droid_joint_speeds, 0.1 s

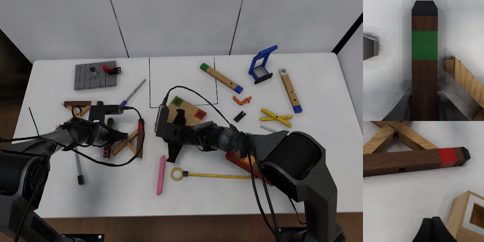R joints 44 120 -66 -77 -11 42, 333 71 52, 32 59 -74, 95 -22 23, 0. L joints -9 105 -47 12 18 -18, 341 259 22, 28 -1 -96, -3 -100 0, 18. Camera 1 4 861, 43 1 -90, -3 -100 -2

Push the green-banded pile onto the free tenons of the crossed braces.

[0.12, 0.47, -0.40, 0.29, -0.07, 0.30, 1.00, 0.01, 0.00, 0.00, 0.00, -0.01, 0.01, 1.00]
